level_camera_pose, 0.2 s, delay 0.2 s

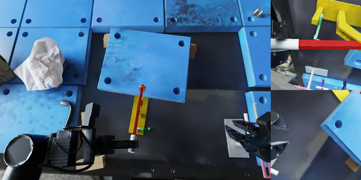R 360 567 -9, -11 92 37, 84 -11 53, 28. L -30 561 -76, 68 73 -8, 73 -67 11, 24. Camera 764, -4 97 24, 100 4 0
R590642248489592537584489553028 L493640231568573492573433511024

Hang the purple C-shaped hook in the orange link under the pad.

R611644246521593529594472520028 L492640231568573492574433511000
